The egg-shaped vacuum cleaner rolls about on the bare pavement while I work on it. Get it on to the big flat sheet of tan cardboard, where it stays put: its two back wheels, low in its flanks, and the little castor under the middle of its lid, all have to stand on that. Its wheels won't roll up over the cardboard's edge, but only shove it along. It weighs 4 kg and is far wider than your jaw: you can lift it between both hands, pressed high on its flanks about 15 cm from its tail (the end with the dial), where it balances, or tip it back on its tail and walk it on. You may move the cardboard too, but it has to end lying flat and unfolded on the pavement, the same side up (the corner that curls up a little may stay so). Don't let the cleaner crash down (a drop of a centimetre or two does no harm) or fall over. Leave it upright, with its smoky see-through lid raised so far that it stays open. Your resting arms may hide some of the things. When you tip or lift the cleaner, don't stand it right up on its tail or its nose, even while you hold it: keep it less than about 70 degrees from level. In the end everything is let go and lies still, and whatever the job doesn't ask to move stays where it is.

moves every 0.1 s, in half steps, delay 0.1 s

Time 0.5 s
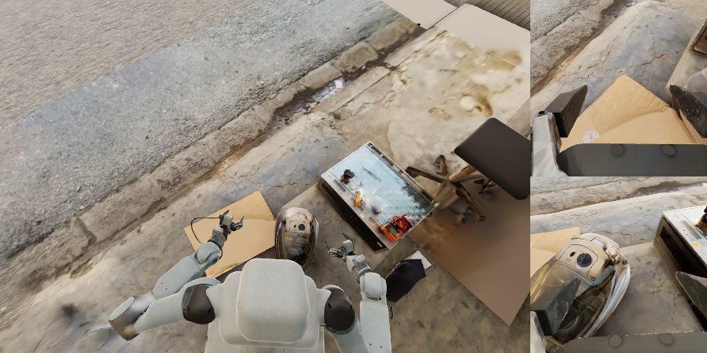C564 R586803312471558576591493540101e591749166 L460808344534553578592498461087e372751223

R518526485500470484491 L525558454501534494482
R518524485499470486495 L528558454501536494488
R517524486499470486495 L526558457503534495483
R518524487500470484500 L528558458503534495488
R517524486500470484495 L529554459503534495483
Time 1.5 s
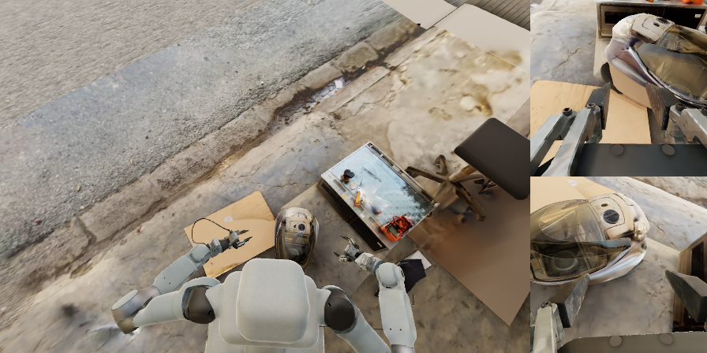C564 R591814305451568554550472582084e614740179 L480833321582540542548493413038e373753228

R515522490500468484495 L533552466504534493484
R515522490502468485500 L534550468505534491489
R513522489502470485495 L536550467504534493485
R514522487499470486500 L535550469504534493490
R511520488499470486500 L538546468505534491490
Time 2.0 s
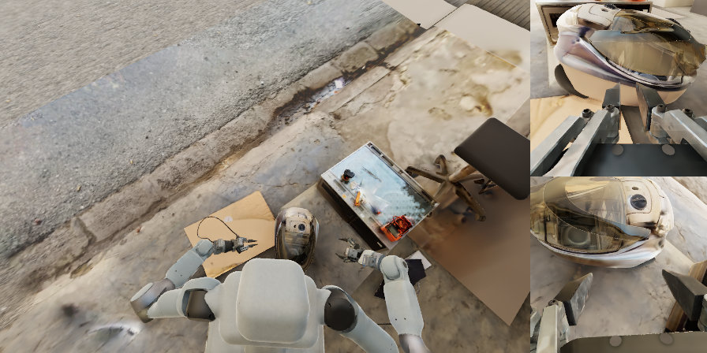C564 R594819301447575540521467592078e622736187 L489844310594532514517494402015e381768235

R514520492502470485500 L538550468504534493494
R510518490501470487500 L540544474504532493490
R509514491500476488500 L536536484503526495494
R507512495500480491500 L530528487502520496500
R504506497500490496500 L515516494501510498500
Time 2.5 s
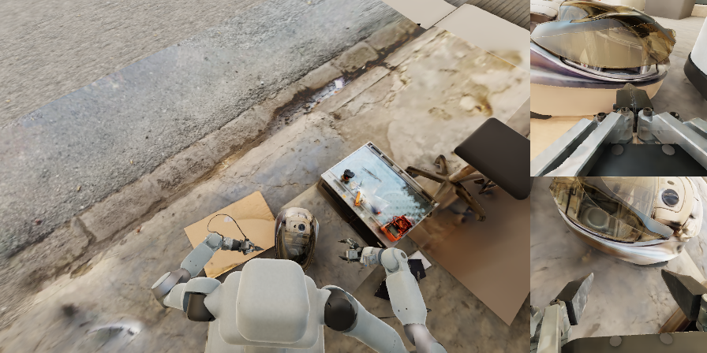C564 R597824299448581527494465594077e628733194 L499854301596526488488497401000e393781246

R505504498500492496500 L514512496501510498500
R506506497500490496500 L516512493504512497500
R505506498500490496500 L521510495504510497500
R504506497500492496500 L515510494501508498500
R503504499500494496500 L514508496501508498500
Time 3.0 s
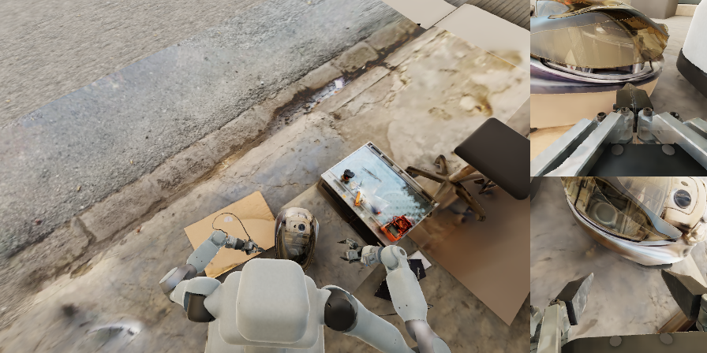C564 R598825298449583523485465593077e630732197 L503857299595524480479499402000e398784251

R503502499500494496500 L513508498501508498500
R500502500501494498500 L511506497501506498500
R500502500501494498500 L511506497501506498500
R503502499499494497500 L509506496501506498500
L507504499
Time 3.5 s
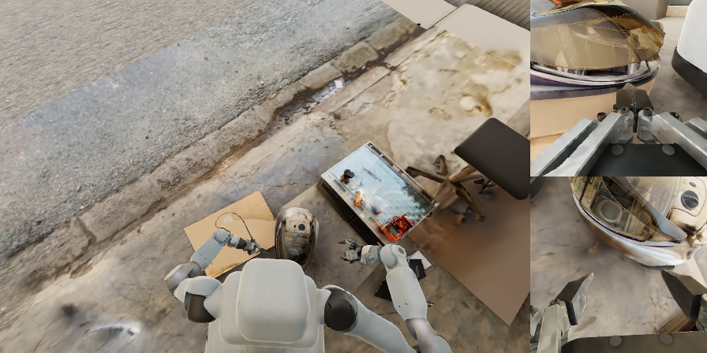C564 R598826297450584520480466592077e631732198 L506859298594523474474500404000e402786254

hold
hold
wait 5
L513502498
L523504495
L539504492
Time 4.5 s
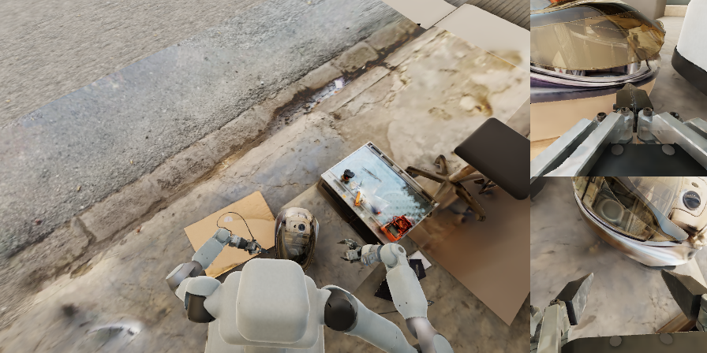C564 R598826298450584519478466592077e631731199 L508859298594523473473500404000e404787255

L546506491
L548506488
L543506487
L539508487
L540510486
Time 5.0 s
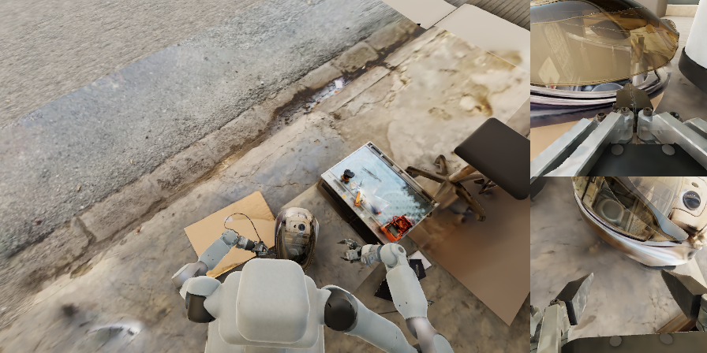C564 R598826298450584519478466592077e631731199 L518861296594523473472501404000e409790255

L530508487
L522506489
L512492491
L506482489
L501456487
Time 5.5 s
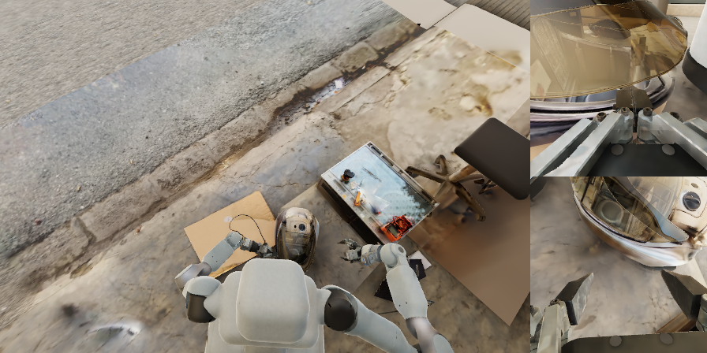C564 R598826298450584519478466592077e631731199 L524862293594523473473500404000e410791254

L500438484
L502418485501500498500
L504408489501500498500
L505402498503500499500
L506400506
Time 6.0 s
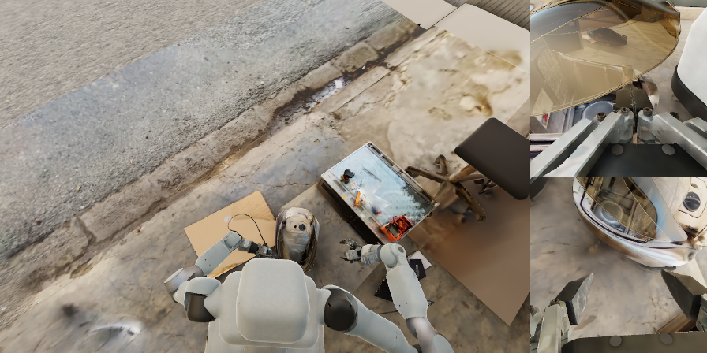C564 R598826298450584519478466592077e631731199 L523847290593525473472499404000e401787250

L508402511503498499500e473482492
L507410516
L510430508
L508452498
L516490475
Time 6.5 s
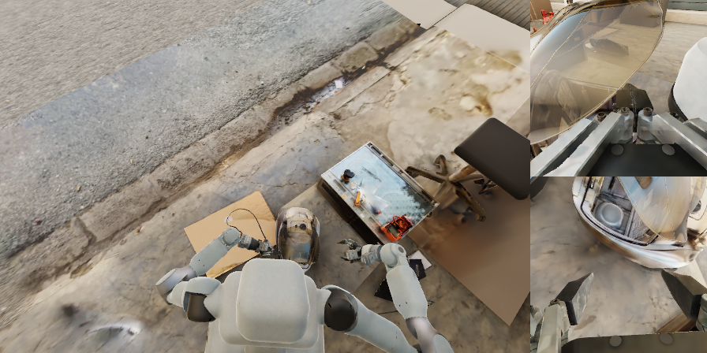C564 R598826298450584519478466592077e631731199 L524829292593526474473500404000e395782248

L525520454
L518522460
L519514469
L524512477
L525496475
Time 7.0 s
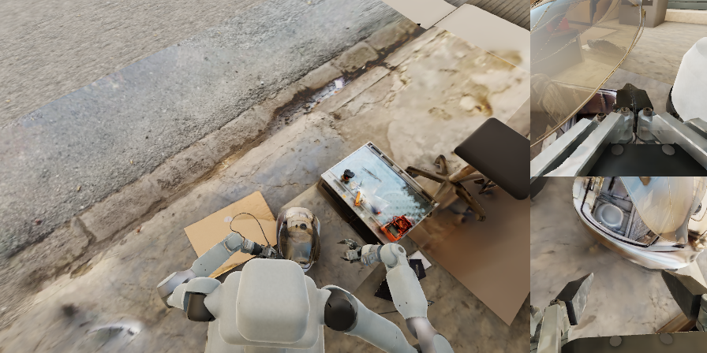C564 R598826298450584519478466592077e631731199 L529831285593525474473501404000e396783246

L518480487
L510452510
L507432524
L504416543502500501500
L505410553
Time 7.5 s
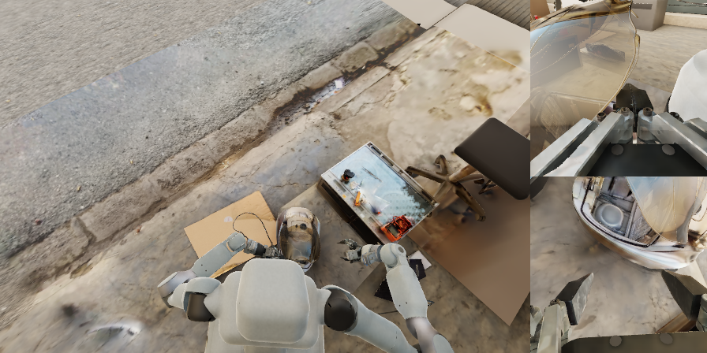C564 R598826298450584519478466592077e631731199 L533823285593526473473498404000e397784247

L507408566504500500500
L507414570
L509420578
L511424584504498500500
L510440581
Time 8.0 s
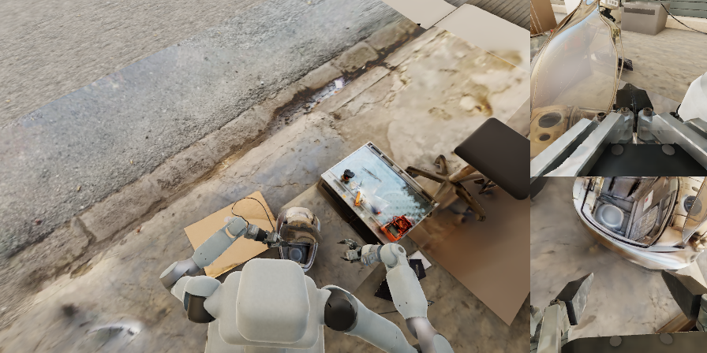C564 R598826298450584519478466592077e631731199 L534803300592527473472499404000e399783259

L509452576
L505466565
L506470567
L507474570
L506478567e517486553
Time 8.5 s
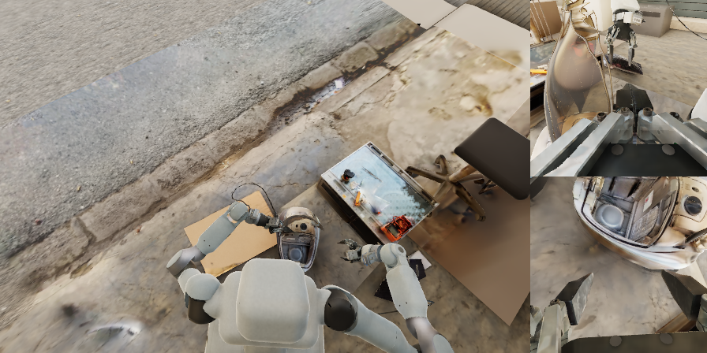C564 R598826298450584519478466592077e631731199 L536793316592528473472500404000e404783271

L503486545e507486538
L503494536
L504496534
L503496536
L502496529
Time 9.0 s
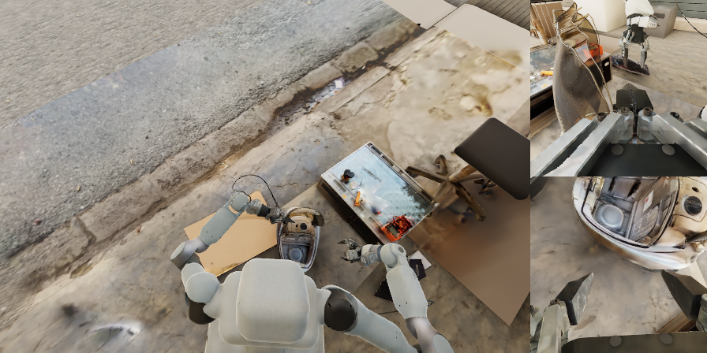C564 R598826298450584519478466592077e631731199 L537791327592528474473500404000e408781280

L502496522
L501496519e498486520
L502496517e496486520
L499500518
L499500518
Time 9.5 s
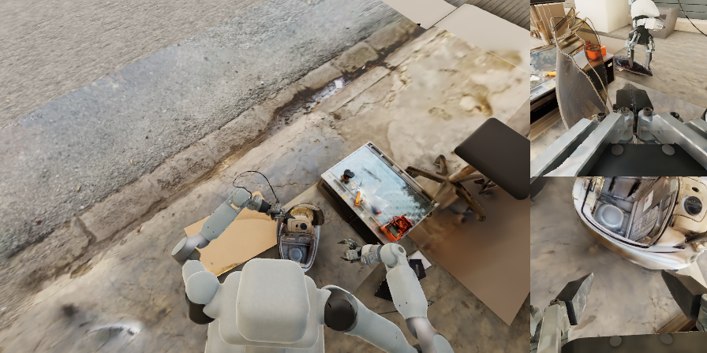C564 R598826298450584519478466592077e631731199 L538790332592528474473500404000e409779284

L498500515
L500500509
hold
hold
hold
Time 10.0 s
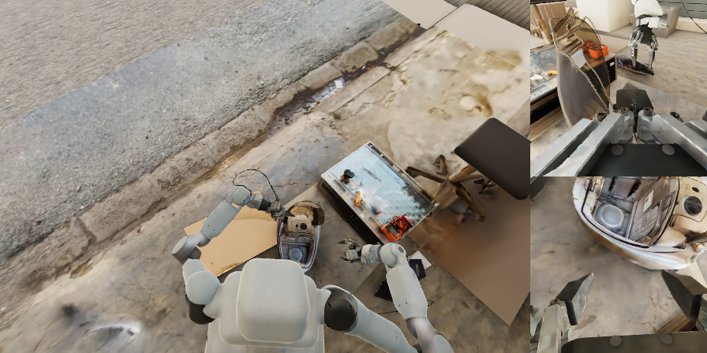C564 R598826298450584519478466592077e632731200 L538790334592528474473500404000e409778286

R495502502502494496500 L493502492504504505500
R489504503501488494500 L487504482510510508500
R477502508502480492500 L474508468518518512500
R471502511501474489500 L468512459523522517500
R469504510501470489500 L465514456524524518514e462452527
R469506510501470489500 L468518455526524519506e462446527
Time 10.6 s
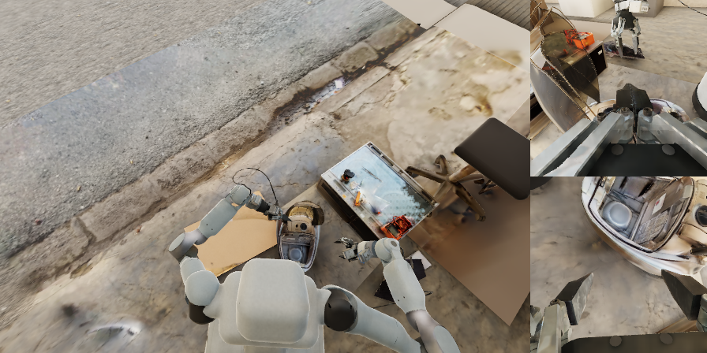C564 R595827299454588513462468587077e635729206 L533792327585541467460509409001e406774289

R473510508501472489500 L470532456525524521508
R471510507501472489500 L472538455526524519500
R473514503501472489500 L475546459524524518514
R475516504501474489500 L477550460524524518512e485460524
R476518503499476490500 L478558461524524518521e487458527
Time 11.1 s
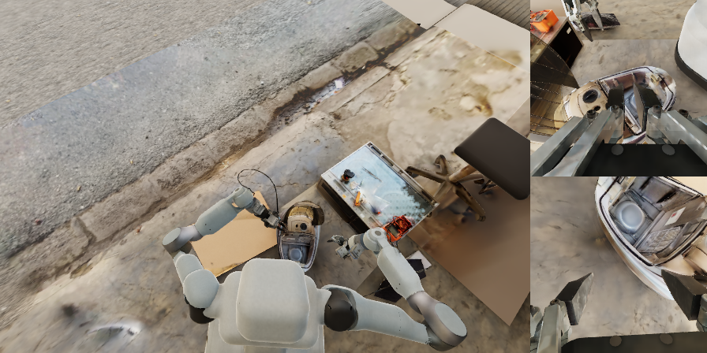C564 R589830301462592504439472574077e640721221 L526802317569562463440520422015e401765294

R476518503499474490500 L475564463523524520515
R487512499499484493500 L487540474514516512509
R487514495499486493500 L490538476513516509516
R483520498499480493500 L486554476520520513515e504476523
R483514498500484496500 L489542474514514512511e501472523
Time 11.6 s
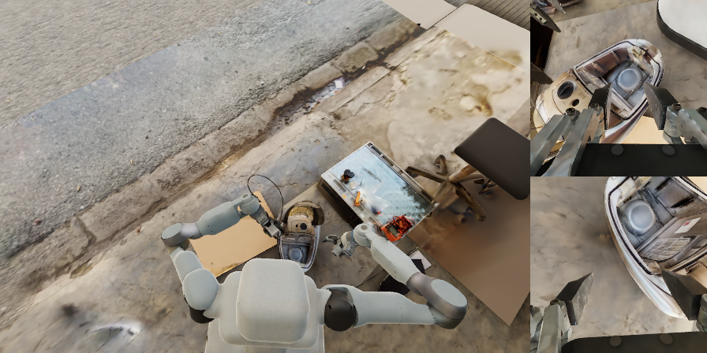C564 R585834303469595498425477561077e642711238 L521815311554576465426523437040e400760298

R489518496499484493500 L489544478516516513515
R483524498500480491500 L486560481521520516512
R485516498498486495500 L495540477512516511508
R483520498498486495500 L497538480512516511511e518484526
R482526504499482493500 L493554492522520514510e527480533
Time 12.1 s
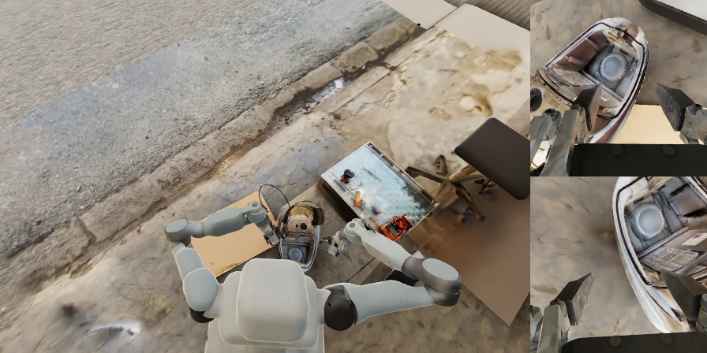C564 R582838303476597494415482550077e640705254 L519827306540587469415522452059e403757303

R479532505500478491500 L493568487524524518512
R483538506500478491500 L499566490523524520507
R487524502500486496500 L501538494512514511500
R489524503500490496500 L504532502510512510500
R489528503500490496500 L501538514516514513500e542482532
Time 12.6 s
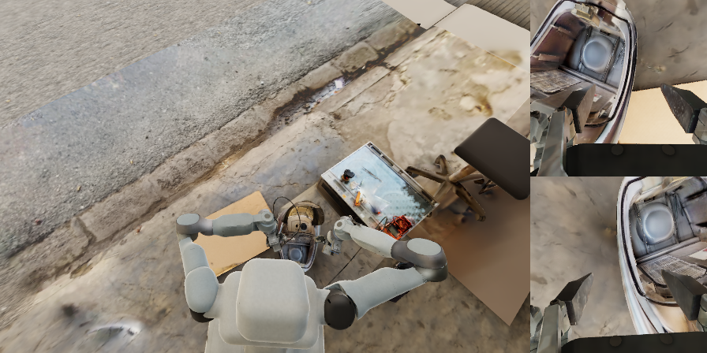C564 R579845305483598491407487535077e635703271 L518841306523595480406517471072e412756309

R486528504500488496500 L506538506514514512500e547478535
R495518502499494497500 L498522508510508508500
R492514502501496498500 L501518507506506506500
R494516503501494498500 L504520509509508505500
R492514502499494497500 L504520505509508505500
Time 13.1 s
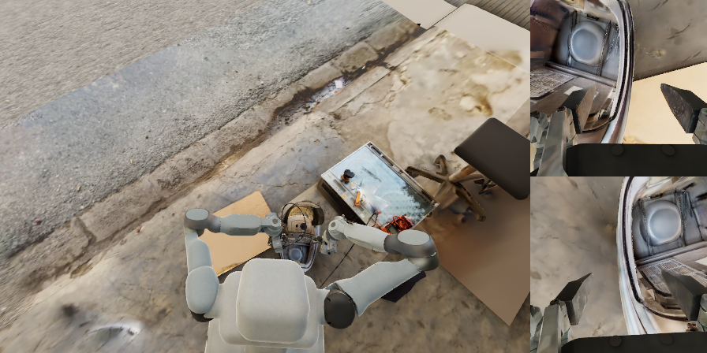C564 R577850306487599491405490528077e631705279 L519848308515598488403512481072e420753315

R495512502499496497500 L501516503506506506500e523484517
R495510502 L501512503504504505500e522480519
R495510502500496500500 L501512507504504505500
R494510503 L500512504504504505500
R495510502501496498500 L502512505505504503500
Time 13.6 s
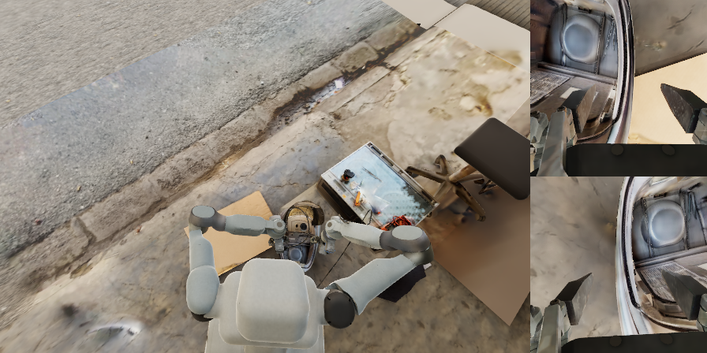C564 R576853306489599490403492525077e629706283 L520851309510599492401509486072e425751318

R497508501 L501508503
R498504499 L500504500e508490507
Le508490507
hold
hold
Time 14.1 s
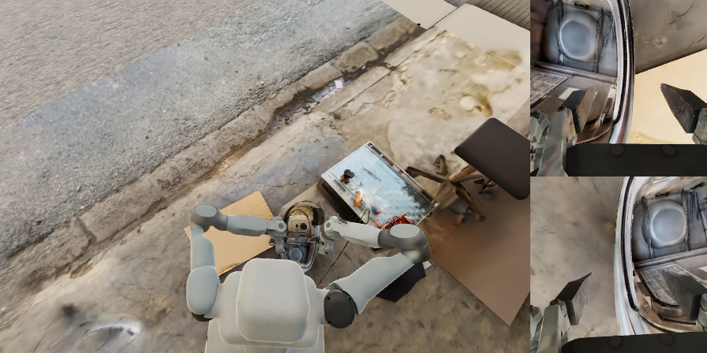C564 R575854307490599490403493523077e628707285 L520853309509599494401508488072e427750319

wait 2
R496516498 L504516497
R495532497 L506532497
R495552493498500499492 L504556493
R495558493500500500492 L502562492
R498542492500500500494 L499546493
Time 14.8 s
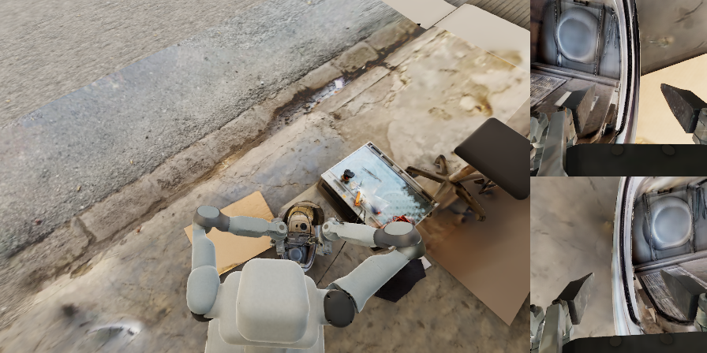C564 R574861306490599491403492523073e626711288 L522859309510599494401509488072e430753318

R498534492498500499490 L499536497501502503488
R495532497500500500491 L503534499502502501488
R496532495499500502493 L500536496499500502491
R500526496e479508525 L497530496
R499520497e478502527 L499522497e501522487
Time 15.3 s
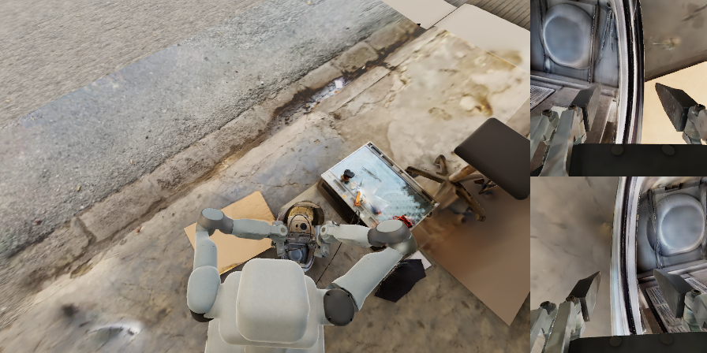C564 R573870305489599490403492523061e623717292 L522868308509599494401508488061e433757316

R502516496499498497495 L499518497e497522485
R501514498499500497495 L500516496
R500514496 L498516499
R499512497 L501514498
R498512499e483500518 L501514498
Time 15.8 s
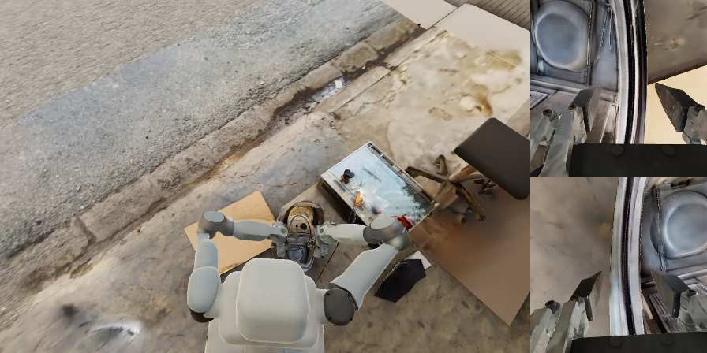C564 R573874304490599490403493523056e619719296 L522872308509599494401508488060e433761314

R498510499e479496521 L499512497
R503504499500500500460 L498508499500500500460
R504500500500500500460 L499504497500502500460e495508493
R502500501500500500460 L499502497500502500460
R502500501500500500473 L497502496500500500470
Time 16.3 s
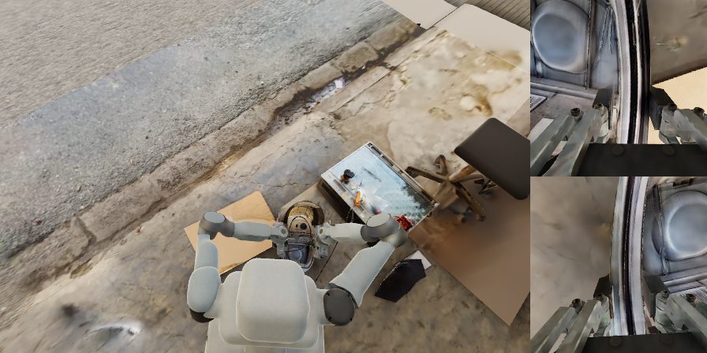C564 R573875304490599490403493523026e617719298 L523874308508599494401508489028e434762313

R499498502500500500476 L500500500498498499476
R499498502500500500476 L500500500498498499476
R499498502500500500476 L500500500500500500476
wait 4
R497500501501500503490 L502496501
L504492502
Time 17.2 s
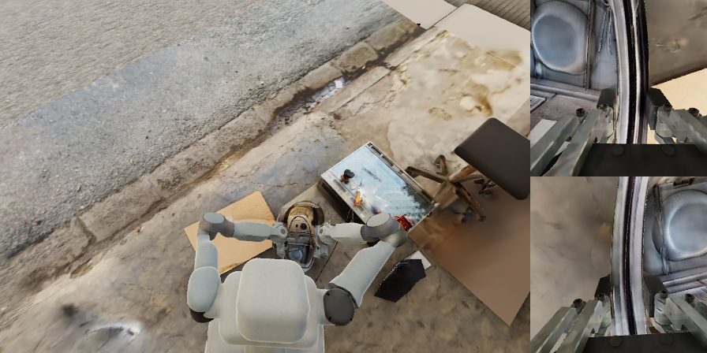C564 R573875304490599490403493523025e617719298 L523874308509599494401508489025e434763313

R498498504499500506490 L505486503498500504490
R500494504497500510490 L510480503497500505490
R503494506497500510490e498488504 L512476507496500507490
R505494507497502510490e494488506 L513474509496500507490
R506494506497500510490 L513472509496500507490
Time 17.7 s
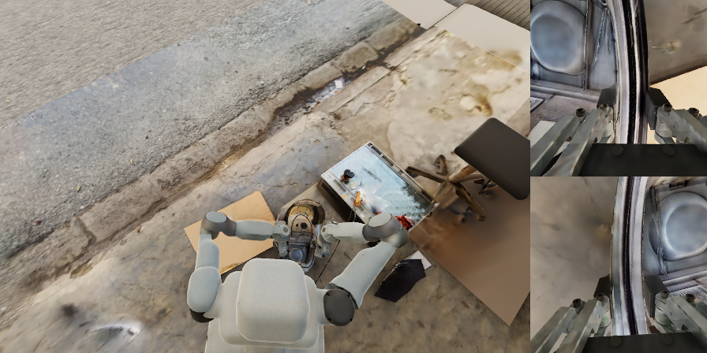C564 R573874305484598487403487523026e617717298 L523871308504600492401503488025e436762314

R504496505497500510490 L514472508498500508490
R497496505498502508490 L505474507498500508490
R489496508498502508490 L497476510499500506490
R474498511500500509490 L483478511499500506490
R462502511502500508490 L472482514
